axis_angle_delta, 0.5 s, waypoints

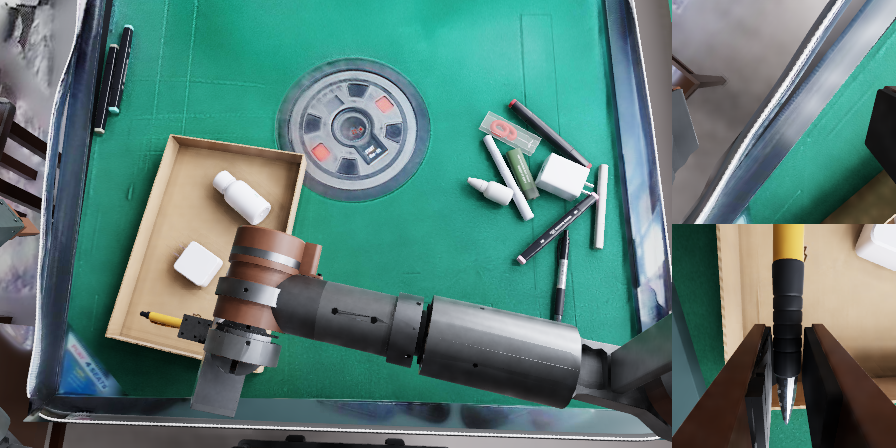R 352 145 88, 5 28 -96, 98 -20 0, 12. L 460 451 92, 26 1 -96, 63 -76 17, 72. Camera 337 -16 758, 24 4 -97, 3 -100 -3

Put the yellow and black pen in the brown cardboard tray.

right position: -0.1 0.0 -2.9; rotation: -0.01 0.42 0.91 0.6; gripper: 0.0
left position: -0.1 0.0 -0.2
